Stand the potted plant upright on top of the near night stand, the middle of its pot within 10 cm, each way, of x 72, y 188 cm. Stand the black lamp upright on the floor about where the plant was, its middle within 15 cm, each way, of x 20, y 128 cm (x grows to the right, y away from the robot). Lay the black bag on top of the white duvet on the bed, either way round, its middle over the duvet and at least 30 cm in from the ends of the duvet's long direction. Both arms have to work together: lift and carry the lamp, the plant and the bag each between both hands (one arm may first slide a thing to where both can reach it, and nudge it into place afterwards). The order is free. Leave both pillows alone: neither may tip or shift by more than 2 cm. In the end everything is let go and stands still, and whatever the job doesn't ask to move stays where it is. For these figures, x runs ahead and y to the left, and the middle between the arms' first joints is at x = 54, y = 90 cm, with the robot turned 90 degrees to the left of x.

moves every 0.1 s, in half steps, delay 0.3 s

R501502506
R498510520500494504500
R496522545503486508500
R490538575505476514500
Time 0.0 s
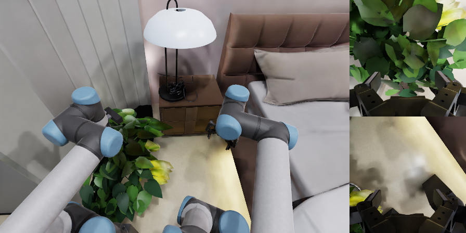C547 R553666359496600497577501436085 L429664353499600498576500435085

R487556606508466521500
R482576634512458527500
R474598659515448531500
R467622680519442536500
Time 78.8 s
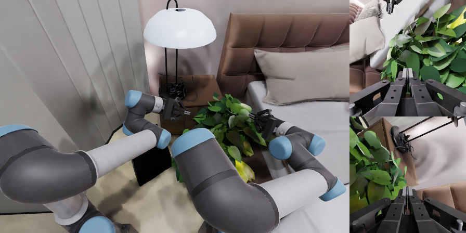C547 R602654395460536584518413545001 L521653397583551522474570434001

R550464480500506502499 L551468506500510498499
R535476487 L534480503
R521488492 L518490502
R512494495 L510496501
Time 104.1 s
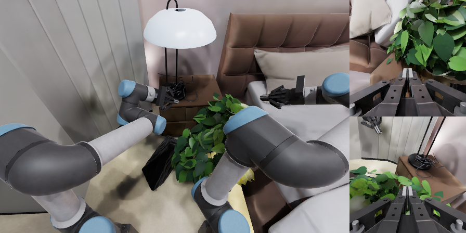C547 R610636406425548547539474589001 L502656417573558535482566427001

L307636449459466494499
L269662412449456488499
L325622425461466489499
L302638393454458484499
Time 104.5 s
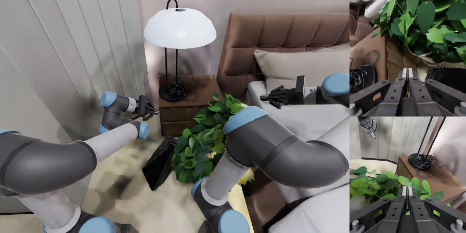C547 R610636406425548546539474589001 L471678414568565534497549413001

L304638371452454480499
L346608389462462483499
L362598386464464483499
L398572407473472486499
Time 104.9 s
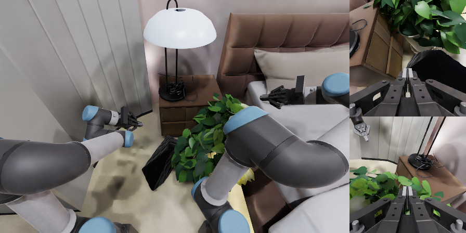C547 R610636406425548546539474589001 L451692405566568533511534407001

L430550432481480490499
L458532455487488493499
L478518474494492497499
L489510485496496498499
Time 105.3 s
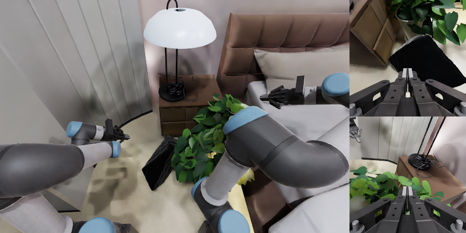C547 R610636406425548546539474589001 L432705391566568532528518406001

L493506493
L495504494
L498502496
hold
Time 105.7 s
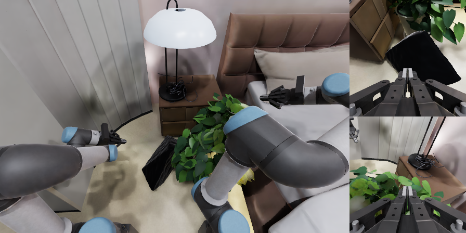C547 R610636406425548546539474589001 L430707388566568532531515406001

hold
hold
hold
hold
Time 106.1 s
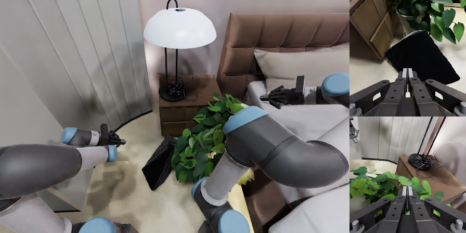C547 R610636406425548546539475589001 L429707388566568532532514406001

L507506511500502500499
L523530538496508502499
L551566576493514507499
L584610613487524511499
L621658642483532516499
L605636617485526513499
L629666617483530516499
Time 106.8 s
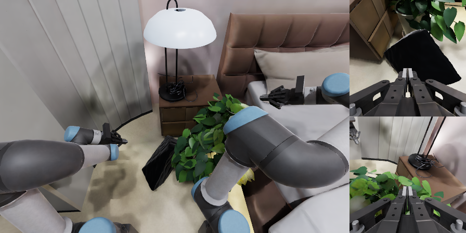C547 R610636406425548546539475589001 L432711391566569530529513405001

L646690608483532518499
L620656582487526513499
L629670573487528515499
L621662558489526513499
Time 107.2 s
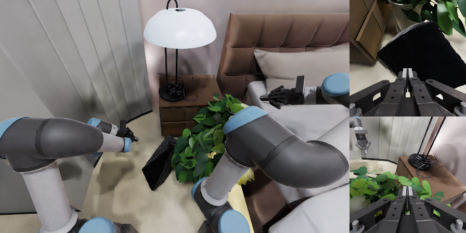C547 R610636406425547546539475589001 L445728406565574517517507402001

L604640543491522511499
L577602527493516509499
L550566516497510506499
L527536508498506504499
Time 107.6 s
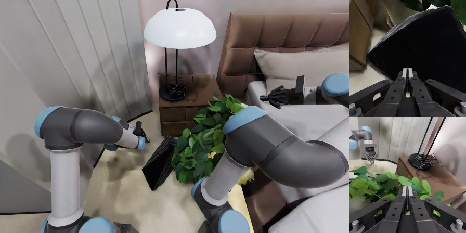C547 R610636406425547546539475589001 L460748416561579506506502400001

L514518505
L506510503
L504506502
L502504502
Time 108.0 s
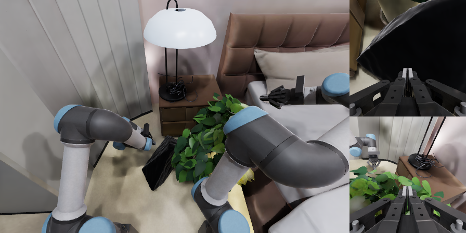C547 R610636406425547546539475589001 L467757418559581501501500400001

hold
hold
hold
R498508502
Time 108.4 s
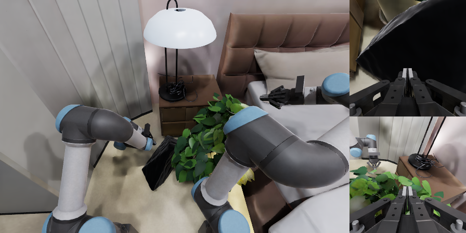C547 R610636406425547546539475589001 L468758419559581500500500400001

R491532511496498502499
R480568522494496505499
R461614538489492509499
R438662548485488511499
R408708554479486514499
R376750553475484516499
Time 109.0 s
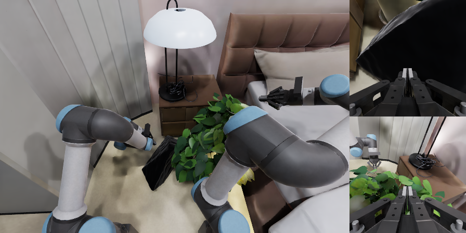C547 R609639407425547545538476589001 L468758419559581500500500400001

R393704539479486514499
R364726528475484514499
R332744513473482514499
R360698504477486512499
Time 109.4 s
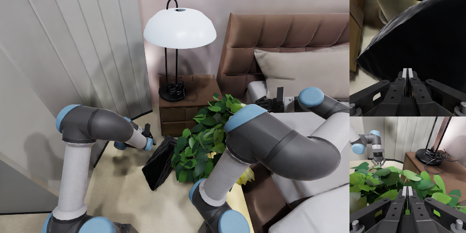C547 R600661413420547538535484593001 L468758419559581500500500400001

R324724485473484512499
R364664482481488510499
R326692459475486510499
R364644464481488508499
